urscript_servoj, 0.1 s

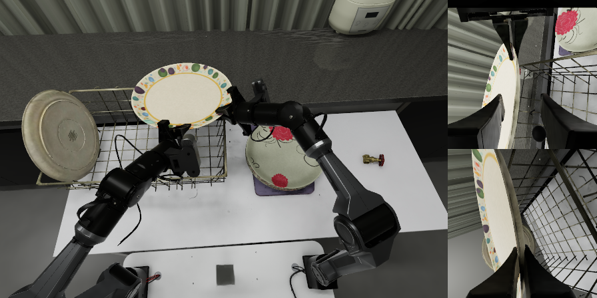R joints 23 97 -95 44 47 49, 410 -9 329, 48 73 -49, -41 -31 -86, 2. L joints -35 70 -70 5 30 61, 322 79 349, 77 -48 -42, -54 -12 -84, 43. Camera 4 5 865, 47 -3 -88, -6 -100 0
servoj([0.3978, 1.6919, -1.6578, 0.7609, 0.8141, 0.8557]) # right
rq_move(249) # right
servoj([-0.6101, 1.2174, -1.2227, 0.0922, 0.5286, 1.0566]) # left
rq_move(145) # left

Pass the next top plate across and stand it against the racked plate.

rq_move(254) # right
servoj([-0.6112, 1.3234, -1.2653, 0.1244, 0.4430, 1.0349]) # left
rq_move(175) # left
